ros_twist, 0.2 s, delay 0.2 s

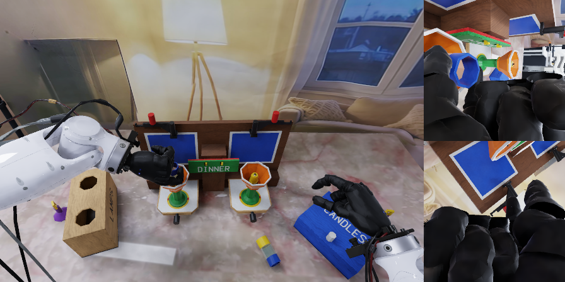R 387 -241 273, 30 95 -7, -95 30 -9, 9, tips -8 -140 175, -8 -161 177, -18 -134 104, -4 -136 98, 14 -135 95. L 484 111 222, 48 -16 -86, -28 -96 3, 28, tips 10 132 195, 9 174 183, 1 131 108, 14 131 99, 30 132 94. Camera 84 -9 723, 71 2 -70, 3 -100 0

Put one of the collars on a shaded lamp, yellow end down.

right_twist: {linear: {x: 0.000, y: 0.000, z: 0.000}, angular: {x: 0.00, y: 0.00, z: 0.00}}
right_gripper: {position: 0.011}
right_thumb: {thumb_x: 0.000, thumb_y: 0.000, thumb_z: 0.000}
right_index: {index_x: 0.000, index_y: 0.000, index_z: 0.000}
right_middle: {middle_x: 0.000, middle_y: 0.000, middle_z: 0.000}
right_ring: {ring_x: 0.000, ring_y: 0.000, ring_z: 0.000}
right_little: {little_x: 0.000, little_y: 0.000, little_z: 0.000}
left_twist: {linear: {x: -0.003, y: 0.003, z: 0.000}, angular: {x: 0.02, y: 0.01, z: -0.46}}
left_gripper: {position: 0.000}
left_thumb: {thumb_x: 0.000, thumb_y: 0.000, thumb_z: 0.000}
left_index: {index_x: 0.000, index_y: 0.000, index_z: 0.000}
left_middle: {middle_x: 0.000, middle_y: 0.000, middle_z: 0.000}
left_ring: {ring_x: 0.000, ring_y: 0.000, ring_z: 0.000}
left_little: {little_x: 0.000, little_y: 0.000, little_z: 0.000}
